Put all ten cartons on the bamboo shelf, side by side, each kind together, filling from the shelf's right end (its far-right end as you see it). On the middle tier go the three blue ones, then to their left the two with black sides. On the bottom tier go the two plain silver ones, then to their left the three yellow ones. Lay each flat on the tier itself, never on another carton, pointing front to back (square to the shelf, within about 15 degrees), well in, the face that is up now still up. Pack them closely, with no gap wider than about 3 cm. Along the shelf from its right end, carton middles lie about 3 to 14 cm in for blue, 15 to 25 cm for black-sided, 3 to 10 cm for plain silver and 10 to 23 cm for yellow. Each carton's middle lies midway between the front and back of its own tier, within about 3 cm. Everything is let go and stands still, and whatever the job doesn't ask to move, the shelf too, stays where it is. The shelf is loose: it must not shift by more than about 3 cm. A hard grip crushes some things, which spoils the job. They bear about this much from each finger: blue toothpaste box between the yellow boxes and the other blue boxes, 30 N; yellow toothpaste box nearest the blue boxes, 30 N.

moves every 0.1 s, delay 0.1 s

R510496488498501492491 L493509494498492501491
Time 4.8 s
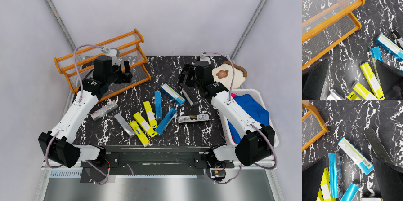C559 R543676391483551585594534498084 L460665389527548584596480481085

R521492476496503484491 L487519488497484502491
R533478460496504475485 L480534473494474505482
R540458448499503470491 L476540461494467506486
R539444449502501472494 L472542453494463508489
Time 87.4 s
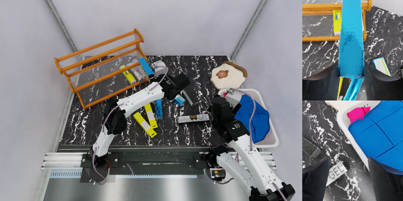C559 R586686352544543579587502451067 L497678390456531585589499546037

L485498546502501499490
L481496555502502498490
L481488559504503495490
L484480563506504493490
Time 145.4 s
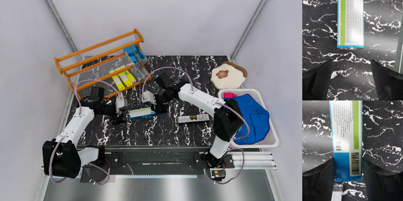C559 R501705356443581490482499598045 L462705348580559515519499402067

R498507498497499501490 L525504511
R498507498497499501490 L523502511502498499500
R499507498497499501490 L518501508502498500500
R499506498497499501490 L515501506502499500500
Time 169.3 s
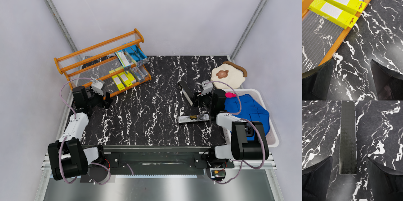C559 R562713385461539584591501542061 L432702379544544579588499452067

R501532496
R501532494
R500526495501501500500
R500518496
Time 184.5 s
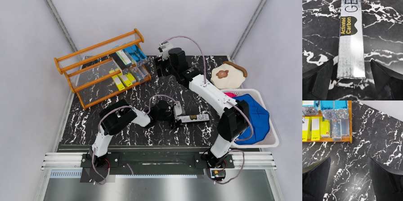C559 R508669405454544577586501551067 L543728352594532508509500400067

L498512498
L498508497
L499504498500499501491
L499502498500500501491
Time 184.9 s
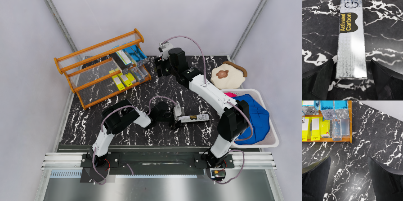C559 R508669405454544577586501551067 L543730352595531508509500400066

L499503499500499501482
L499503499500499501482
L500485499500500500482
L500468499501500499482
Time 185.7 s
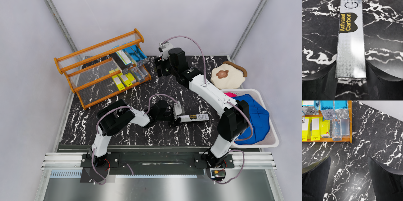C559 R508669405454544577586501551067 L542724351594534508509499400044

L475438520503474494490
L463447521502465494490
L451461520500459495490
L446468521500455496490
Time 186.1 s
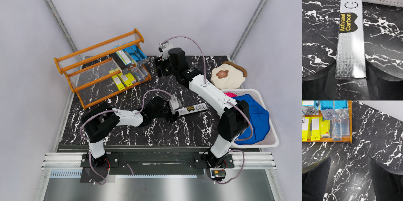C559 R508669405454544577586501551067 L535710355591531528529500404044

L444469520500454496490
L442468521501454496490
L440468521501453496490
L437469520501453496490
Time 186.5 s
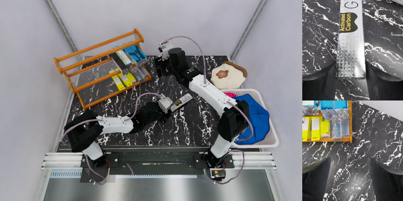C559 R508669405454544577586501551067 L520705357574533559562500421044

L438466519501453496490
L437464518502453496490
L435465516502453497490
L434464515503453497490
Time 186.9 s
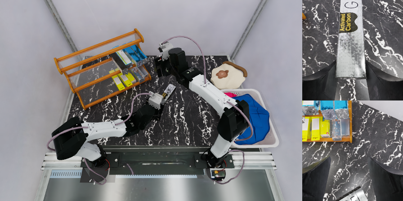C559 R508669405454544577586501551067 L504699361547533582587500451044

L434462513504453497490
L431463511505453498490
L429466509506453501490
L428469507506454503490
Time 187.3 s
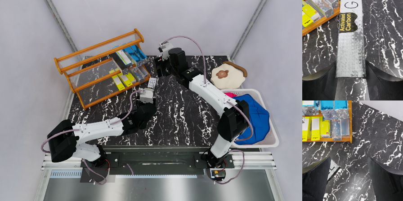C559 R508669405454544577586501551067 L490692364513533593599500486043

L430468505507457505490
L431469503508459506490
L435470503508463508490
L439470502508466509490
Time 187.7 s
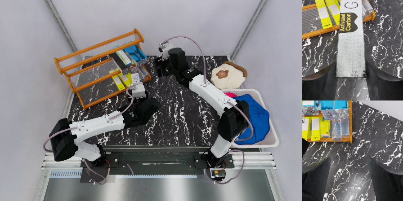C559 R508669405454544577586501551067 L476684366481533593598498521043

L446470504508471510490
L451470506509475510490
L458475508509481510490
L464477510509486509490
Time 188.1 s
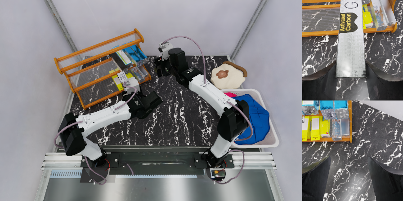C559 R508669405454544577586501551067 L467681368458533585589499545043

L476486506506492508490
L485493501504496507490
L490493499504498507490
L490493498504498507490
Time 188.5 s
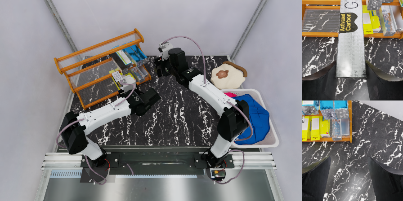C559 R508669405454544577586501551067 L463681370453533582586498551043

L490492498504498507490
L490492498503498507490
L490492498503498508490
L489492498503498508490
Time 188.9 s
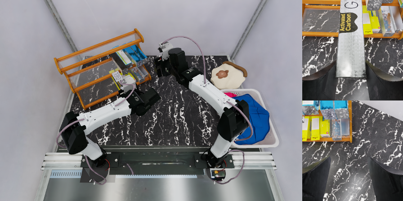C559 R508669405454544577586501551067 L463681370453533582586497551043

L489492498503498508490
L489491498503499508490
L489491498503499508490
L489491498503499508490
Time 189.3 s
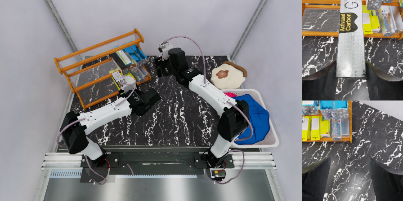C559 R508669405454544577586501551067 L463681370453533582586497551043

L489491497503499508490
L488491497503498509490
L488491497503498509490
L482487501503498511490
L477481505505497514490
L474483516504498512490
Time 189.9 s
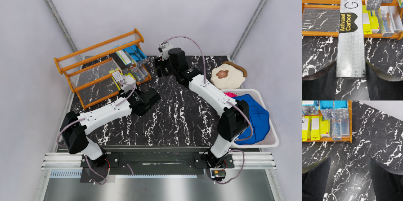C559 R508669405454544577586501551067 L463681371453533582586497551043

L471484525504498509490
L468484536505499506490
L470482542505500503490
L471487550505501503490
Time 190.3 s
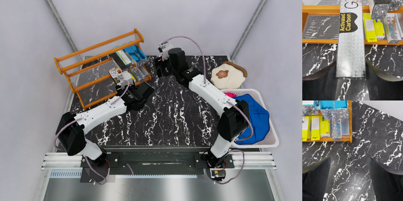C559 R508669405454544577586501551067 L456682379450532581585501552043

L473490555504502503490
L471486561506502503490
L471482567507502502490
L472487564506501502490
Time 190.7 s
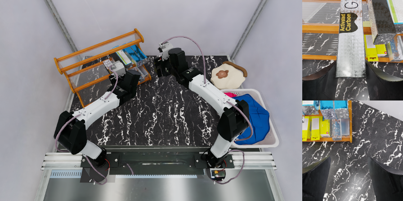C559 R508669405454544577586501551067 L447682395450530581585499552043

L474487560506500501490
L483488548506500500490
L490492538505500499490
L496497524504499500490
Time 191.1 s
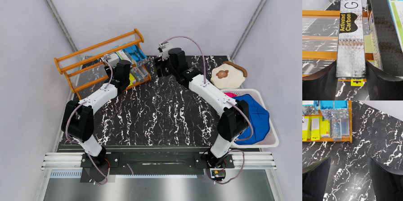C559 R508669405454544577586501551067 L438685411450531581585500553043

L498500515503499500490
L498502507501499501490
L497504502499499502490
L499502501500500501490
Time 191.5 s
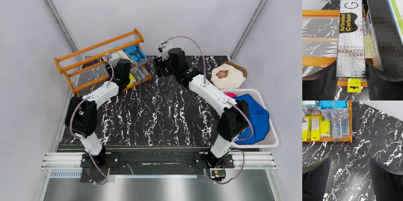C559 R508669405454544577586501551067 L438689415451532581586501552043

L502503500501500500490
L502503500
L501503500
L501503499
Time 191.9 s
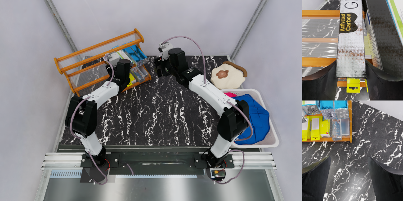C559 R508669405454544577586501551067 L439689416451532581586500551043

L501503499
L501503499
L500503499
L500503499
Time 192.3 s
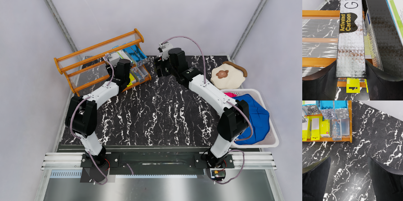C559 R508669405454544577586501551067 L439689416451531581586500551043

L500502499
L500502499
L500502499
L500502499
L500502499
L499502499
L499502499
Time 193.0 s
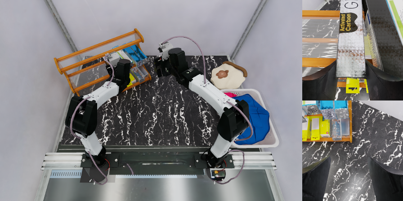C559 R508669405454544577586501551067 L439689416451531582586499552043

L498502498499499501514
L499502498499499501506
L498502498
L498502498
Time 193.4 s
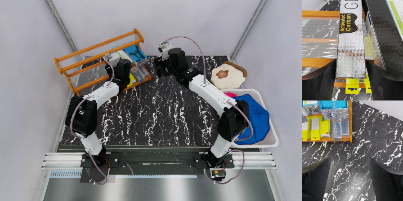C559 R508669405454544577586501551067 L439689416451531582586499552051

L498502497
L498502497
L498502497
L497494495497499502500
L496485493496499503500
L497477490496499503500
L498469488497498503500
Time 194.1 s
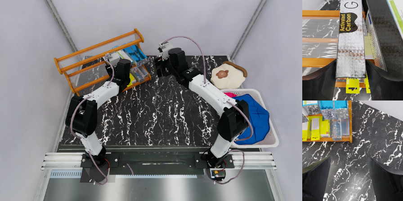C559 R508669405454544577586501551067 L439689416451532581586500552049

L502463479499498502500
L506457470500497502500
L505467456498505502500
L503478447496512501500
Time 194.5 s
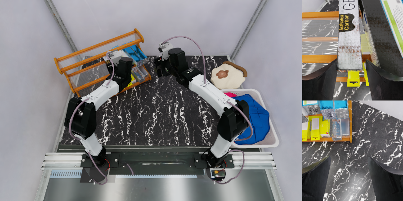C559 R508669405454544577586501551067 L442684413453533582587503549049

L487492436493520500500
L476503430490526500500
L472509426488530500500
L473511424488532500500
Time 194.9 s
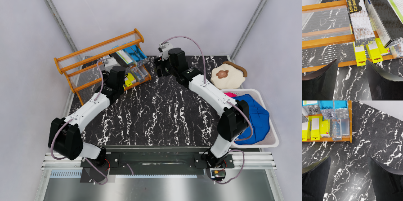C559 R508669405454544577586501551067 L439680394468537587594502534049

L481513424488534500500
L487517425487536500500
L490518430487534500500
L492519434488532500500
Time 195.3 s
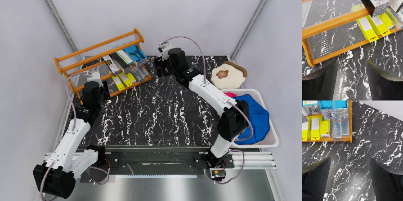C559 R508669405454544577586501551067 L428680373491541591600501509049

L496518444489527500500
L499517453491523500500
L502512466493517500500
L502507476495512500500
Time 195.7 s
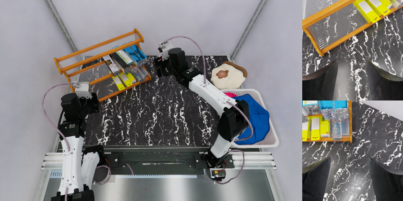C559 R508669405454544577586501551067 L421680358505544590600502494049

L504505487497508499500
L505501495498505499500
L505499498499504499500
L505499498499503499500
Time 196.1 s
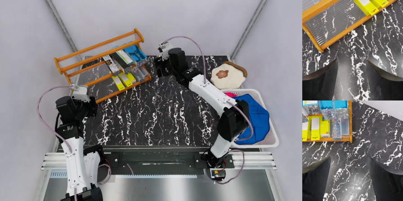C559 R508669405454544577586501551067 L420682355509546588599501489049

L504498497
L504497497
L505497497
L504497497
L504497497
L504497497
L504497497
L504497497
L504497497
L504497497
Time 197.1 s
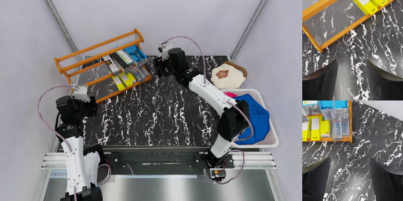C559 R508669405454544577586501551067 L420682356510547588599501488049

L503497497
L502497497
L501496498
L501496498
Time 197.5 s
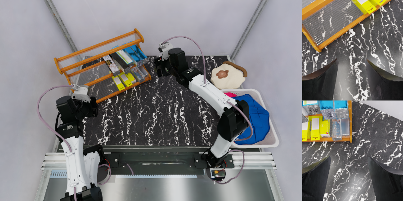C559 R508669405454544577586501551067 L421683355512548587599500487049

L500496499
L500496499
L500496499
L500496499
L500496499
L500496499
L500496499
L500496499
L500497499
L500498499
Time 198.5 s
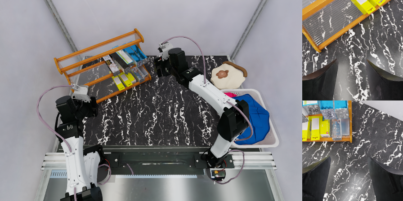C559 R508669405454544577586501551067 L421682355512547587599500486049

hold
hold
hold
hold
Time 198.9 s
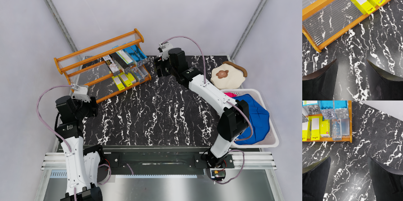C559 R508669405454544577586501551067 L421682355512547587599500486049

hold
hold
hold
hold
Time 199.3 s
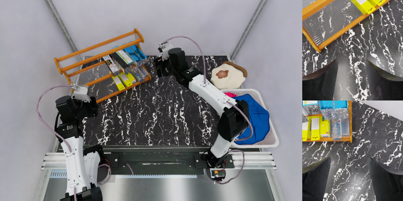C559 R508669405454544577586501551067 L421682355512547587599500486049

done
